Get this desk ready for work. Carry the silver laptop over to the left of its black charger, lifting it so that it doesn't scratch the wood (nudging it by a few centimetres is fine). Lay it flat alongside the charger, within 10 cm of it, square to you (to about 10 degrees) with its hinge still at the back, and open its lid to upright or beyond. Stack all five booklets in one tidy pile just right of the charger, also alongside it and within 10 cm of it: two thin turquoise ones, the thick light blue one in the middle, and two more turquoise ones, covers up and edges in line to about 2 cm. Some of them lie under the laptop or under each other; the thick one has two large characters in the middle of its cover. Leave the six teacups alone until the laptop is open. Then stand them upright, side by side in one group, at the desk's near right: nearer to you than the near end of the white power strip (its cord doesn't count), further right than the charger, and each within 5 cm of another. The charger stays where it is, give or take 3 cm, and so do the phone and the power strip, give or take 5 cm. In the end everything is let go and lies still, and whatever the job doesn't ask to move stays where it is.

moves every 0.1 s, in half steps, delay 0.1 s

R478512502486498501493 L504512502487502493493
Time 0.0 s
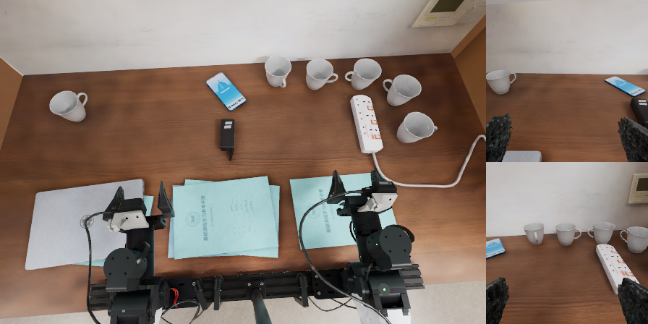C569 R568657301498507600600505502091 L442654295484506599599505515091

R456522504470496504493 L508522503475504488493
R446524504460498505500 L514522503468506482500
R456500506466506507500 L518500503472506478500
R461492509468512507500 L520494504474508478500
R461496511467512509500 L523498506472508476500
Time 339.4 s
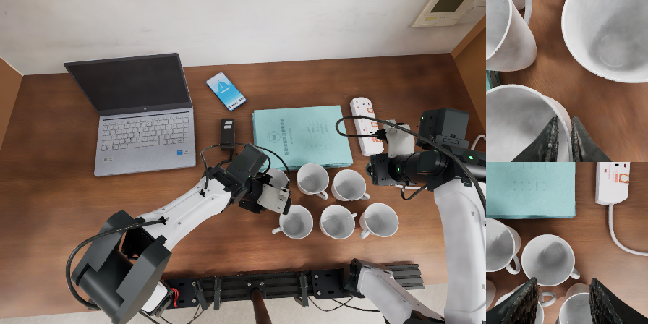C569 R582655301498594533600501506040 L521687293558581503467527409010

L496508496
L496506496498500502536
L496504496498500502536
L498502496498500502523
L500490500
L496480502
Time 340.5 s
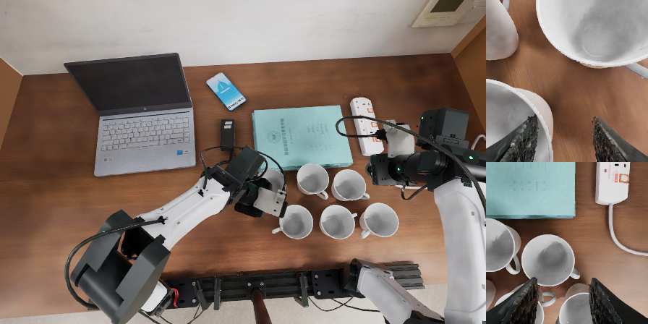C569 R582655301498594533600501506040 L516687289553585498467518407045

L468392521513498489500
L464382525515496487500
L462390527515482485500
L462400529513470485500
L462416523507462485500
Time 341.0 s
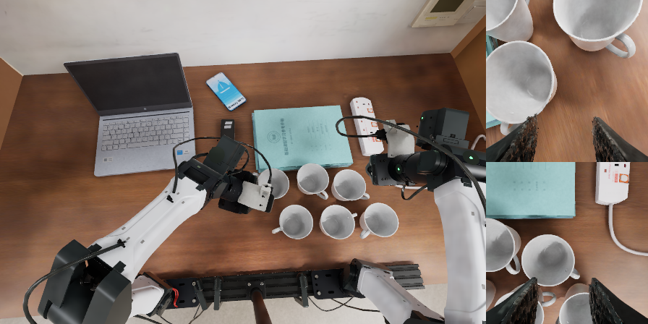C569 R582655301498594533600501506040 L507673292555583505476521405045

L457432515501456490500
L455446510497452492500
L451450510496450494500
L447452512494446495500
L447452512496446494500
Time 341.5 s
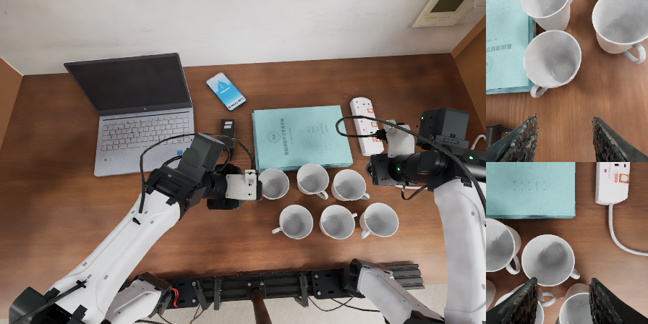C569 R582655301498594533600501506040 L499664294556581519505519402045

L447454510496446494500
L447454510496446494500
L447454510496448494500
L447456510496448496500
L461464509500464496500
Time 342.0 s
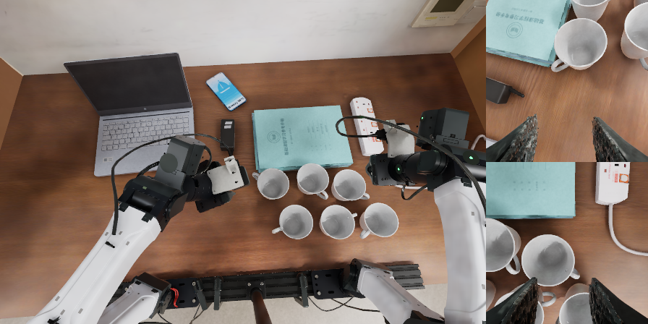C569 R582655301498594533600501506040 L491659295550581531536513408045

L475470508504476498500
L485474507506488500500
L488476505506492500500
L490476503508494499500
L490476503508496499500
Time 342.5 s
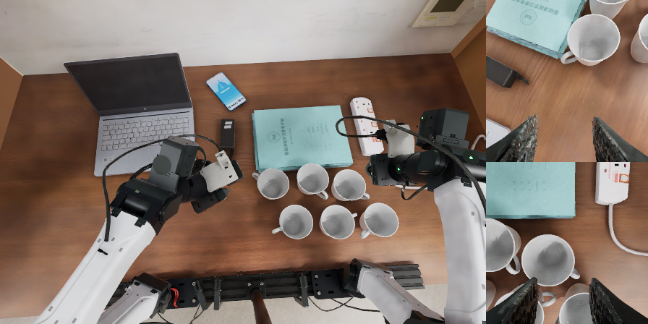C569 R582655301498594533600501506040 L489658296547581534544512411045

L492478503506496500500
L496484504
L498488506
L500486506
L502488504
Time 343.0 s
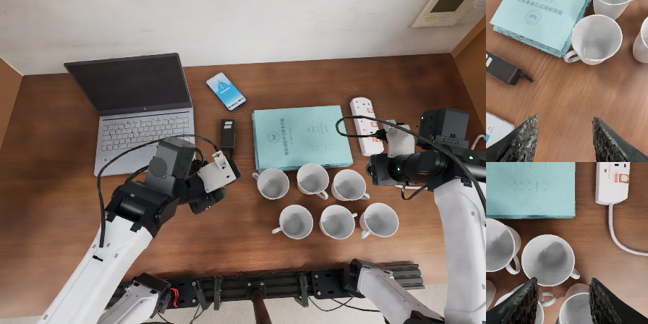C569 R582655301498594533600501506040 L488656296546581536546513412045

L502492504
L502496502
hold
hold
hold
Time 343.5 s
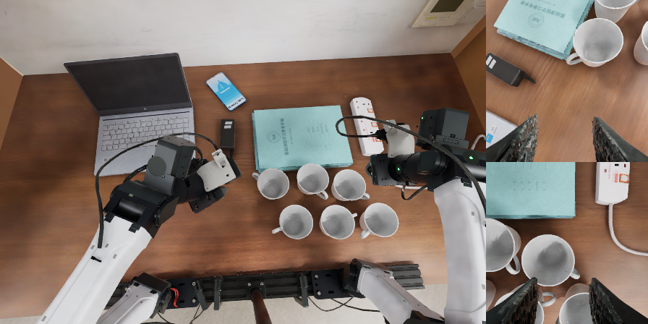C569 R582655301498594533600501506040 L488655296546580537546514412045

hold
hold
hold
hold
hold
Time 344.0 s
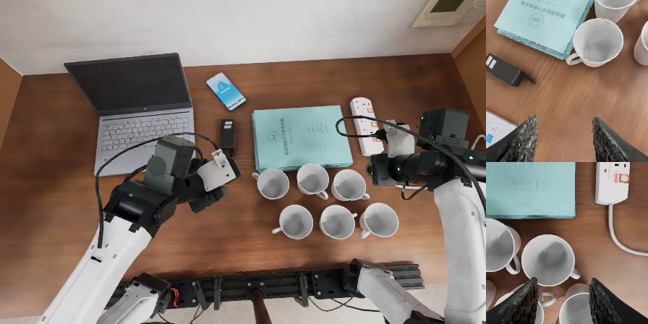C569 R582655301498594533600501506040 L488655296546580537546514412045

hold
hold
hold
hold
hold
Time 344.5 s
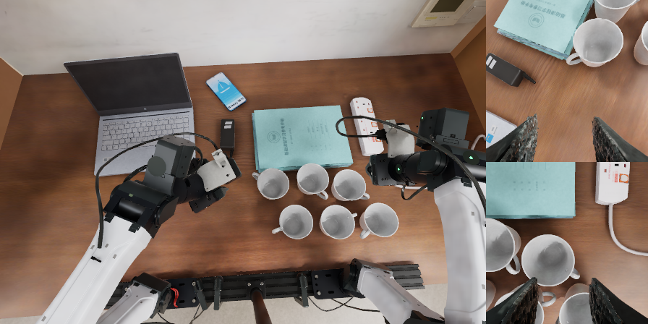C569 R582655301498594533600501506041 L488655296546580537546514412045

done
